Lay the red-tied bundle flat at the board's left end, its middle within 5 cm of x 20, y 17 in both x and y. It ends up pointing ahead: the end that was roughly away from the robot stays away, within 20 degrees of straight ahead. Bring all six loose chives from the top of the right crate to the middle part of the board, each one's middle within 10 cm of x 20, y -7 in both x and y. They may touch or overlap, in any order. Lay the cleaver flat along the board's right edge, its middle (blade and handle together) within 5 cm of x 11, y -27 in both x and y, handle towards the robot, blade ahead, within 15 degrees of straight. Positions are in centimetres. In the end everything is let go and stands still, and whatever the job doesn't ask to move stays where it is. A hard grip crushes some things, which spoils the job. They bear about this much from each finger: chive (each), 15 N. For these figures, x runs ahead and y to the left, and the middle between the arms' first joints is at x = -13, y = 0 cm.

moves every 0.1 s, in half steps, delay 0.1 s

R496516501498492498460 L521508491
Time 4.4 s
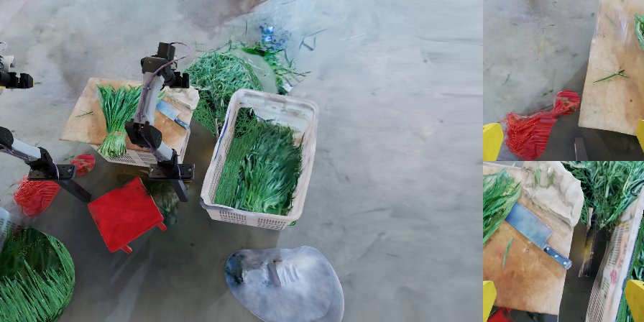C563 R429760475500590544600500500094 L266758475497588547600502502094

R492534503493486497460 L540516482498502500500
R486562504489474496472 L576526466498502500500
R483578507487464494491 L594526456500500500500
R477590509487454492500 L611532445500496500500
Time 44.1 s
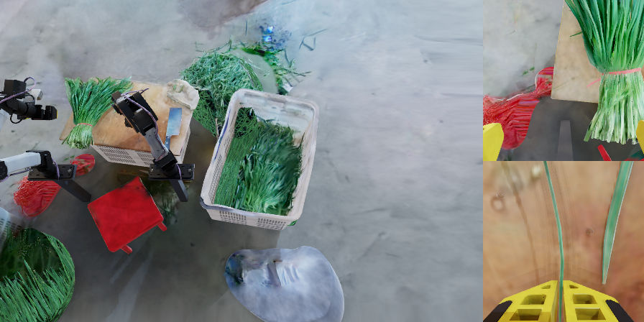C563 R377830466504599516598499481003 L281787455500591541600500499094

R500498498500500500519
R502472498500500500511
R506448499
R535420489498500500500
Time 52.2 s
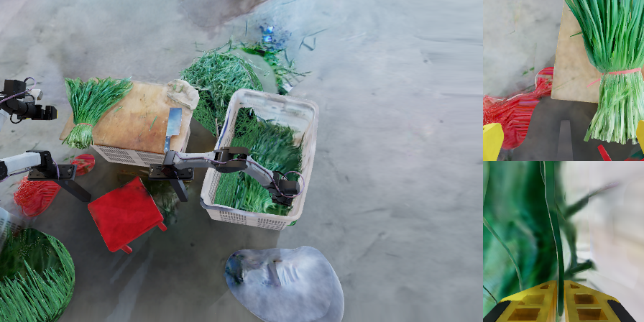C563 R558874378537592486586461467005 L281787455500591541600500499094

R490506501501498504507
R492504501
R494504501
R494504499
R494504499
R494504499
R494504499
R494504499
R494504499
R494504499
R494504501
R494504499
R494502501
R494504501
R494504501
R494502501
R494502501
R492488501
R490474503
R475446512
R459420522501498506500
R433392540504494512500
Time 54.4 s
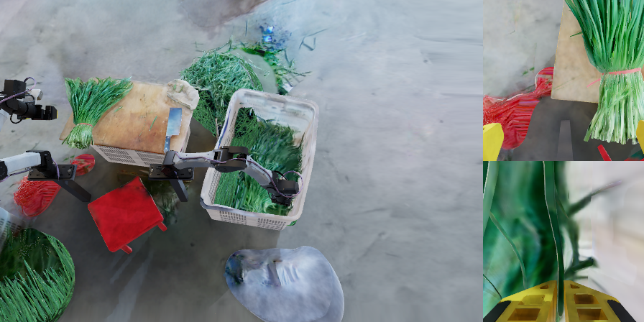C563 R554873379535593486587462467005 L281787455500591541600500499094

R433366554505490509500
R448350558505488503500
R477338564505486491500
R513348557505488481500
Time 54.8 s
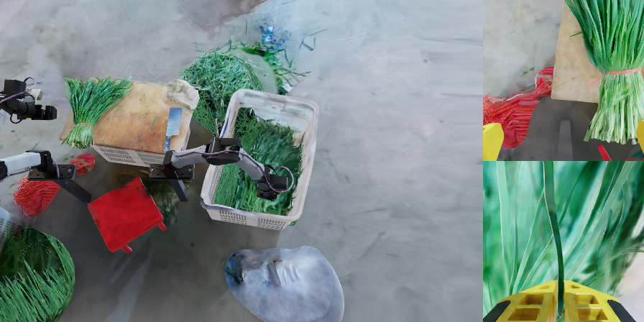C563 R534863385518598490593480469005 L281787455500591541600500499094

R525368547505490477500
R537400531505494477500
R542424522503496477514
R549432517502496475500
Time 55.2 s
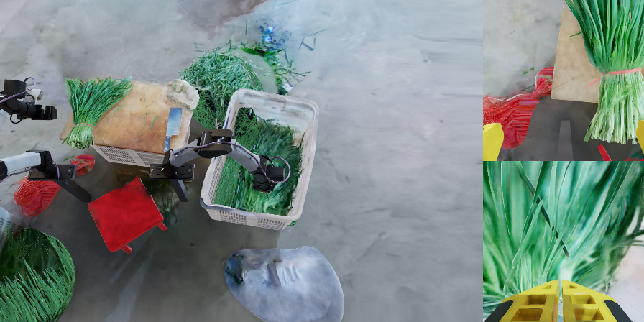C563 R531855388517598491594481472005 L281787455500591541600500499094

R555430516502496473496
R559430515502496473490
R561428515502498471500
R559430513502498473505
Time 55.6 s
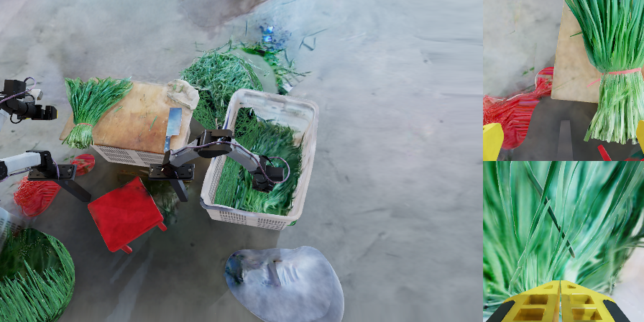C563 R530855389517598492594482473001 L281787455500591541600500499094

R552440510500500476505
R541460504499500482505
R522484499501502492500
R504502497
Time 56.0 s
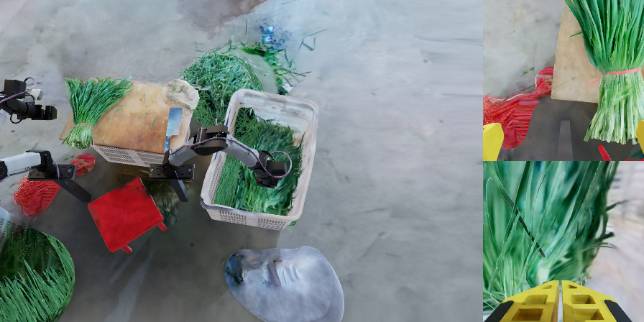C563 R537846391528596493592471474002 L281787455500591541600500499094

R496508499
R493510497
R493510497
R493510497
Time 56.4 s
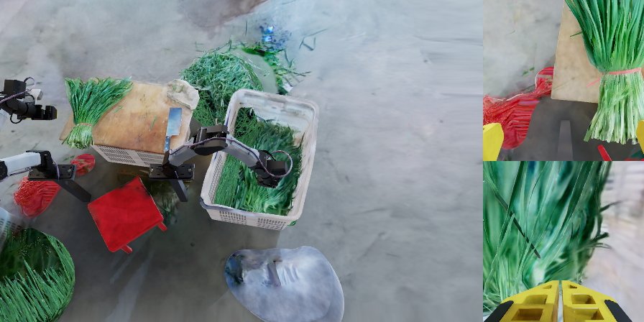C563 R538845391529596493592470474002 L281787455500591541600500499094

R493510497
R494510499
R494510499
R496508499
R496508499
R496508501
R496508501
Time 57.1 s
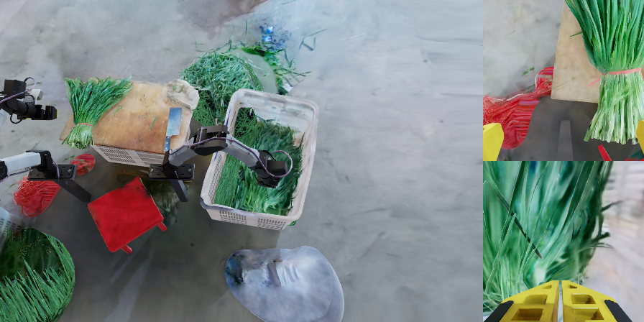C563 R538846391528596493592471473002 L281787455500591541600500499094

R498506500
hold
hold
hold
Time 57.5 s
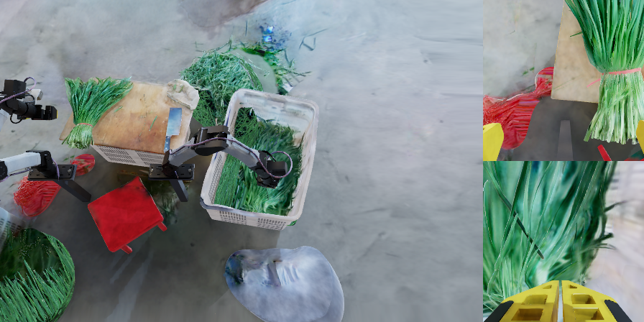C563 R537846391527596493592472473002 L281787455500591541600500499094

hold
R498508498497492505520
R497518496496484511520
R493534493493470523510
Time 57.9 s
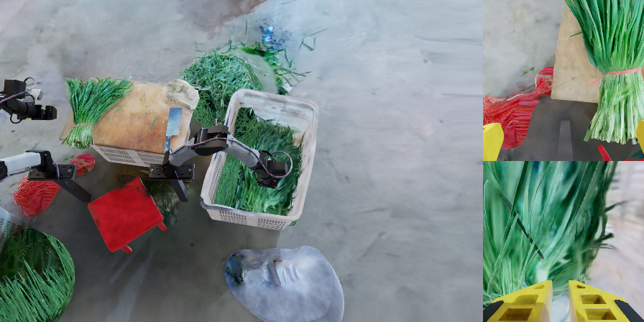C563 R537847391527596493593473474016 L281787455500591541600500499094

R486546490493458533500
R478550489492450540500
R468552489492448544500
R462542488492454540500
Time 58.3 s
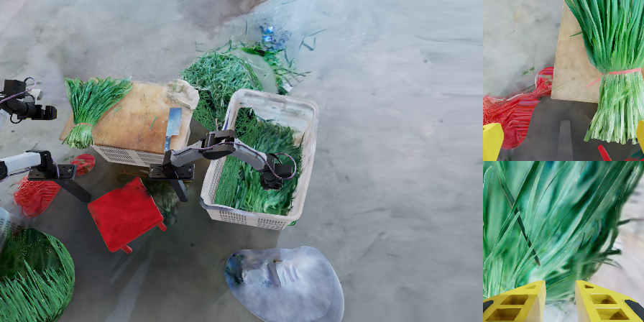C563 R539855390514599495599486495021 L281787455500591541600500499094

R462532488493460533500
R464518489494474525500
R472506490494484517500
R478502489496490511500
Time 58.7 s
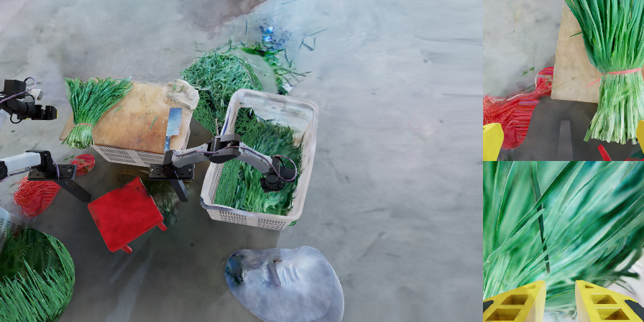C563 R537859390504600495600496509021 L281787455500591541600500499094

R482500491495494509500
R485500492497496507500
R487500492497496507500
R489500492497496505500
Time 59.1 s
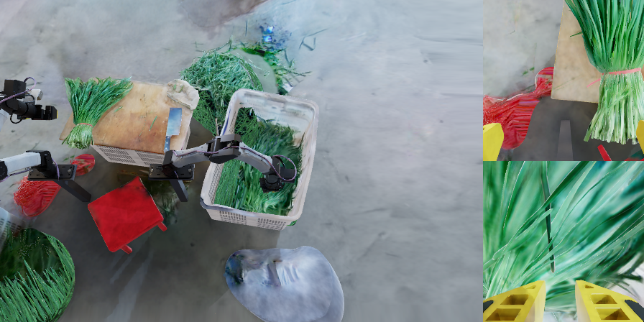C563 R536859390502600494599499512021 L281787455500591541600500499094

R491500493
R495502497
hold
hold
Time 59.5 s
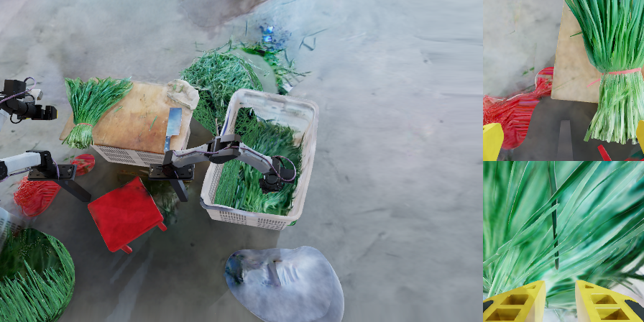C563 R535859389501600493599500513021 L281787455500591541600500499094

hold
hold
hold
hold
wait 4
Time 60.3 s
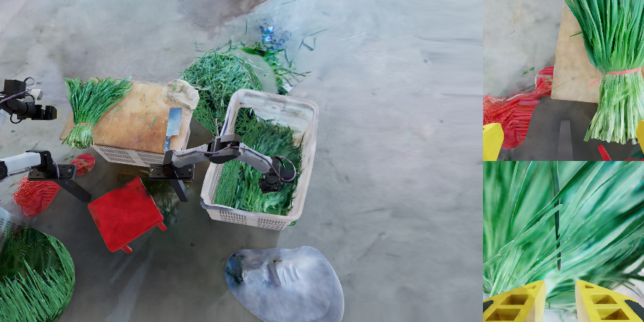C563 R534859389500600493599501513021 L281787455500591541600500499094

hold
R500514498
R497530496
R497542494
R499548494
R501540494
R507532493
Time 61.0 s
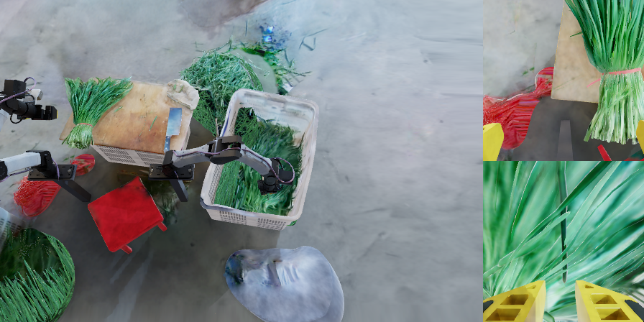C563 R533864389499600493599502513021 L281787455500591541600500499094

R509526493
R509522493
R509520493
R507518493
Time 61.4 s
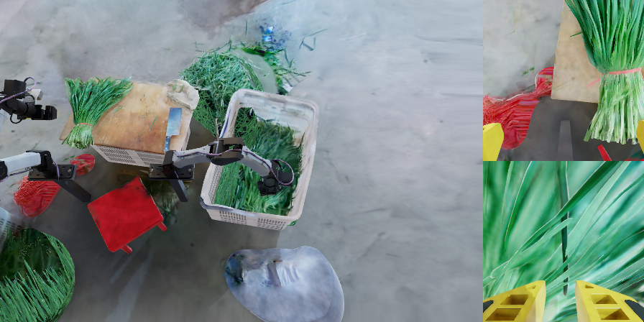C563 R533867389499600493599502513021 L281787455500591541600500499094

R507518493
R507518493
R505520495
R505522495
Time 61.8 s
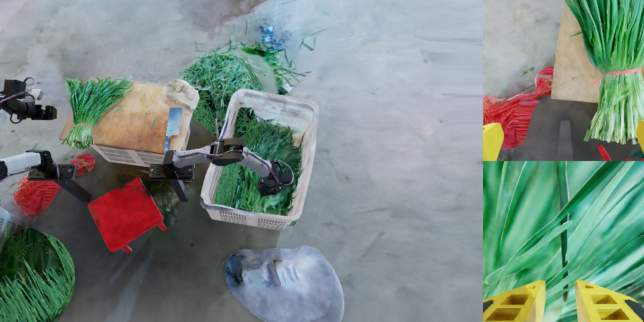C563 R533869389499600493599501513021 L281787455500591541600500499094

R505518495
R505514495
R503510495
R503510495
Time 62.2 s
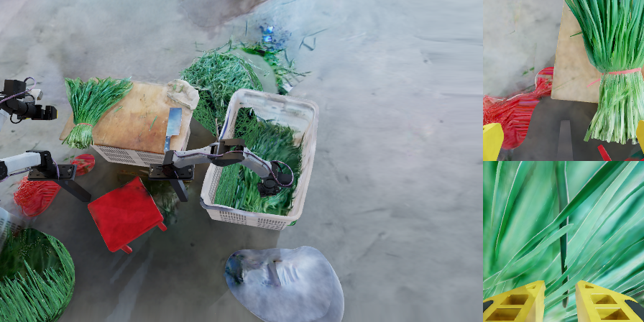C563 R533870389500600493599501513021 L281787455500591541600500499094

R503510495
R503510495
R503510495
R503510495
R503510495
R503510495
R503510495500502498484
R503510495500502498484
R495508497500502502494
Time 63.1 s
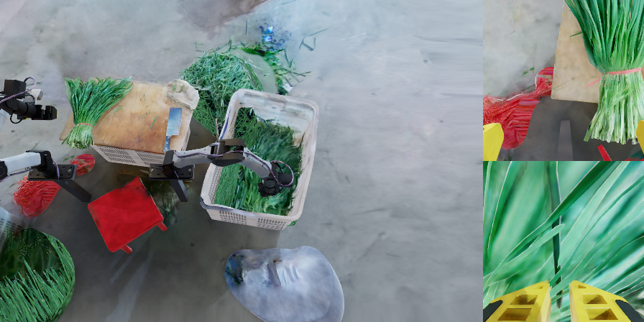C563 R535870389502600494599499513009 L281787455500591541600500499094

R489508496
R489508496
R489508496
R489508496499502506507
R489508496
R489508496
R489508496
R489508496
R489508496
R489508496
R489508496
R494494499
R498480502
R498470502
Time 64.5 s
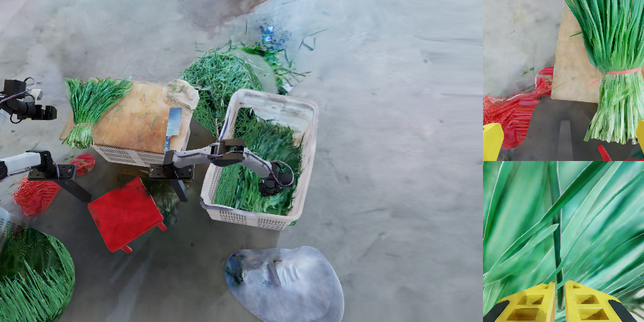C563 R535870389502600494599498513005 L281787455500591541600500499094

R498462502
R498462502
R501464504
R505464503
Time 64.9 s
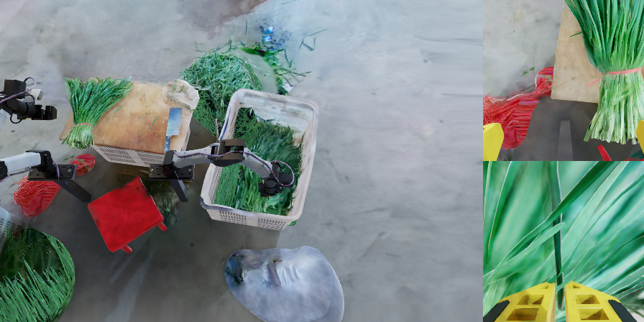C563 R534870389500600493599501513005 L281787455500591541600500499094

R507464505
R507464505
R509464505
R509466505
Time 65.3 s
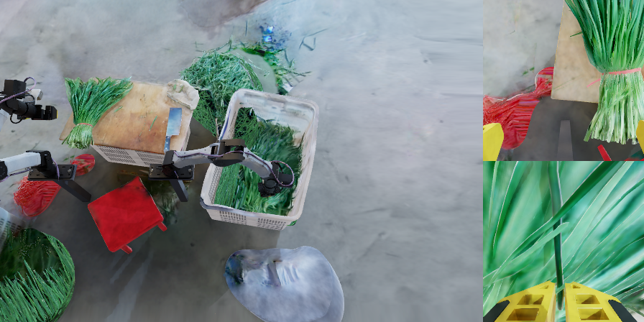C563 R533869389499600493599502513005 L281787455500591541600500499094

R509470505
R509474503
R508478501
R510482499
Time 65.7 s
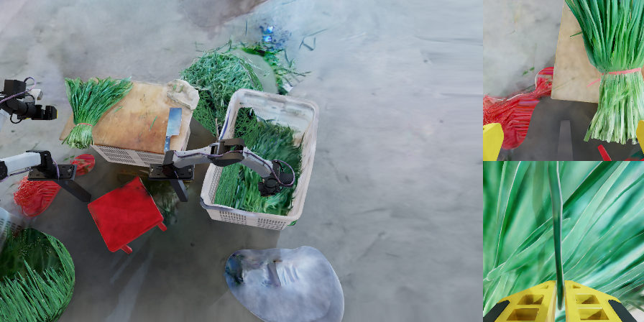C563 R533868389498600493599503512005 L281787455500591541600500499094

R508490499
hold
hold
R500504500
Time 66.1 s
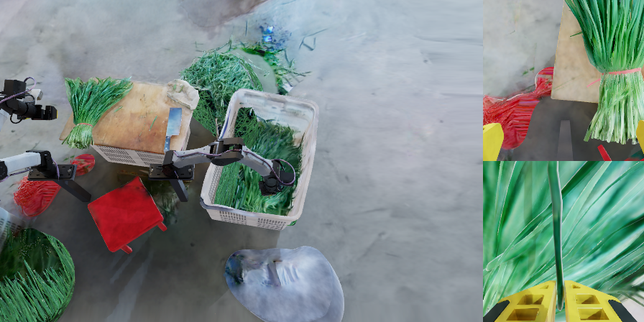C563 R535865388500600493599501512005 L281787455500591541600500499094

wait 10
R497486505
R493470507
R473440524502502500500
R452412542504504499500
R430388561506504499500
R422378576508504499500
R412382586510506502500
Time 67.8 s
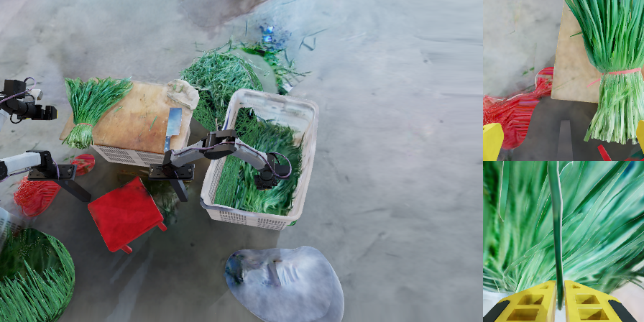C563 R528852393501600493599500511005 L281787455500591541600500499094

R402390591511508504500
R391398593511508508500
R385400596511508508500
R379408599512508510500
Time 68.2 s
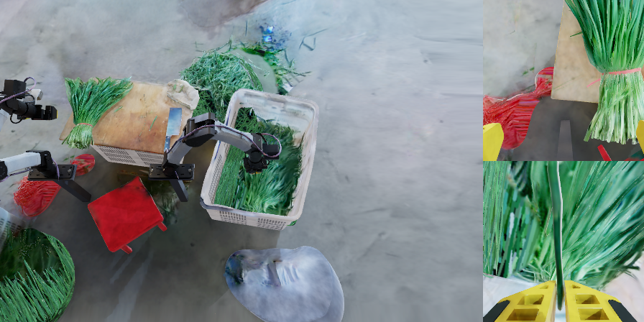C563 R514830408504600496599496510005 L281787455500591541600500499094

R374418602510510511500
R362440608510510513500
R356458608510512513500
R350478605510514515500
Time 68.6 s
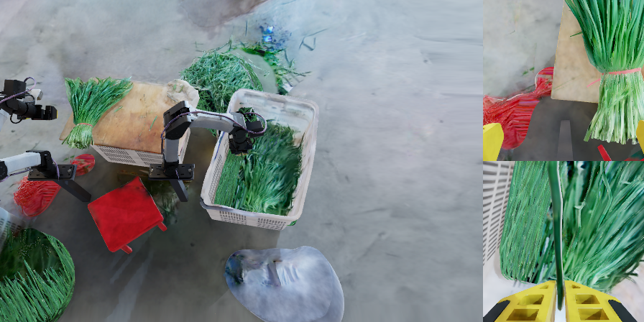C563 R496817426505600500599495511005 L281787455500591541600500499094

R349488601508516513500
R344496590508516511500
R342502582508518511500
R339504571505518509500
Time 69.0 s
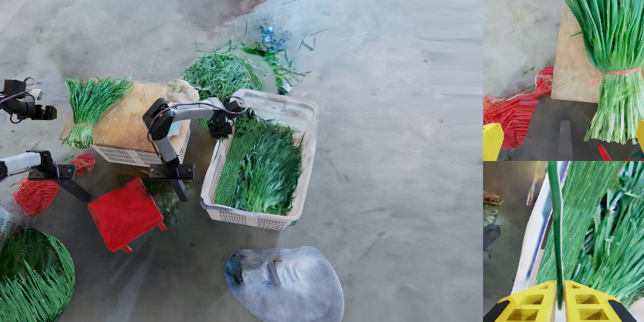C563 R472814443503600503599496511005 L281787455500591541600500499094

R340506564505520509500
R337512557503520510500
R337514549503522510500
R339516544501524508500
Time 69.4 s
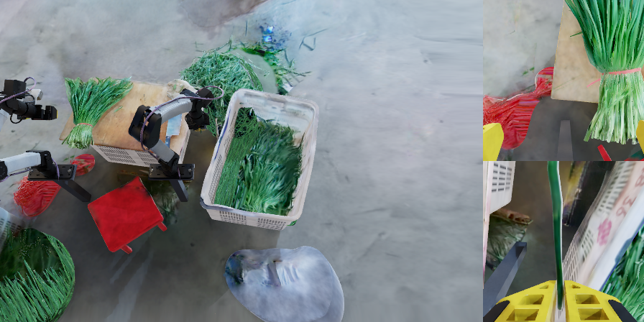C563 R450814453503600506599497512005 L281787455500591541600500499094

R343516544501524506500
R345516545501526506500
R350516549503528504500
R352518552502528502500
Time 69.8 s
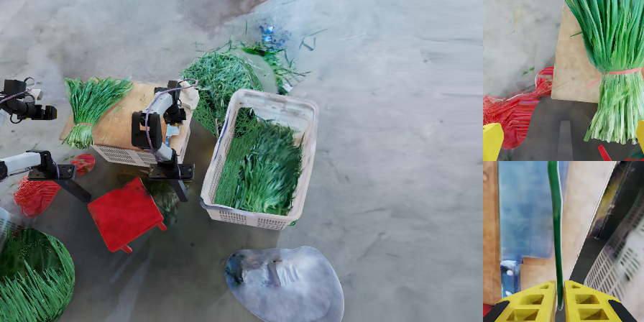C563 R418816461499600506599500513005 L281787455500591541600500499094

R354514562504528499500
R353508571508526501500
R351508573510526500500
R362518565510524500500
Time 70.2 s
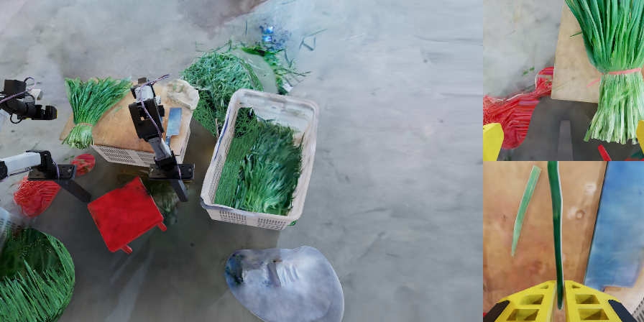C563 R393818469499600505600500509005 L281787455500591541600500499094

R371528558508520499500
R403544543506518499500
R428556533506516499500
R457560523506512499500
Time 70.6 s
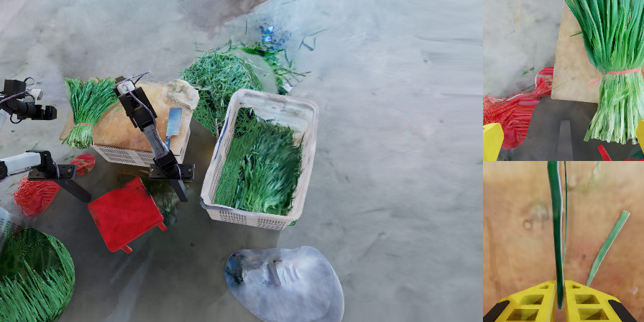C563 R375823475499600506600500504005 L281787455500591541600500499094

R468556519506510499500
R480540517506506499500
R490526512506504499500
R497518507
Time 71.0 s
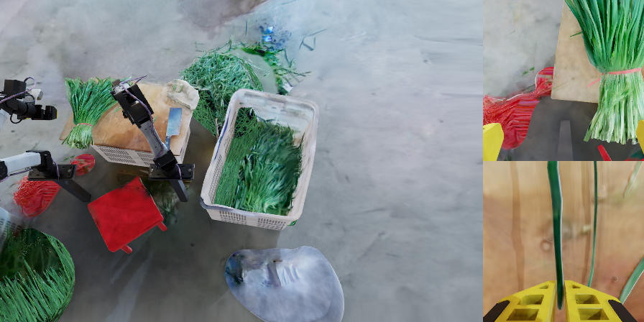C563 R371828477499600508600501500005 L281787455500591541600500499094

R500516502
R502516500
R504516497
R504516497
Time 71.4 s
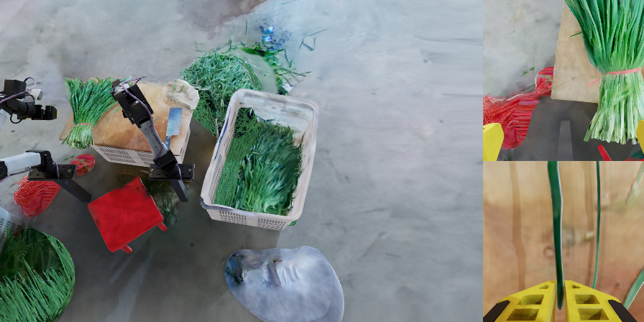C563 R371829477499600509600501500005 L281787455500591541600500499094

R502512498
R502508498
hold
hold
